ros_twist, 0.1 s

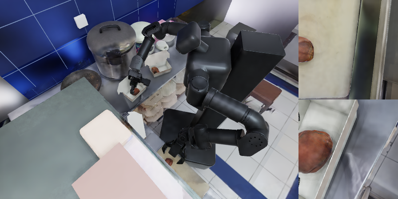R 438 -65 58, 12 -13 -98, 9 99 -12, 81. L 47 464 111, 21 44 -87, 90 -43 1, 95. Camera 121 708 1194, 12 -52 -84, -97 -23 0

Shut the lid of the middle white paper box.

right_twist: {linear: {x: 0.006, y: 0.005, z: 0.047}, angular: {x: 0.00, y: 0.00, z: 0.00}}
right_gripper: {position: 0.079}
left_twist: {linear: {x: 0.000, y: 0.000, z: 0.000}, angular: {x: 0.00, y: 0.00, z: 0.00}}
left_gripper: {position: 0.095}
